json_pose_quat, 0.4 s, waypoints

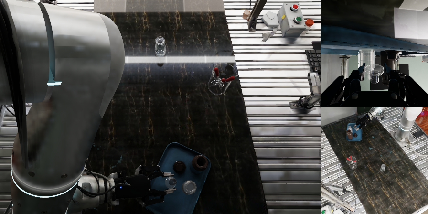R 399 -293 49, 92 13 -38, -14 99 0, 38. Camera 374 -344 837, -1 37 -93, 100 0 -1
{"arm": {"position": [0.399, -0.293, 0.049], "rotation": [0.557, -0.059, 0.828, 0.039], "gripper": 0.038}}

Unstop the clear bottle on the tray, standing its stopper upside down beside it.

{"arm": {"position": [0.403, -0.294, 0.023], "rotation": [0.556, -0.059, 0.828, 0.041], "gripper": 0.000}}
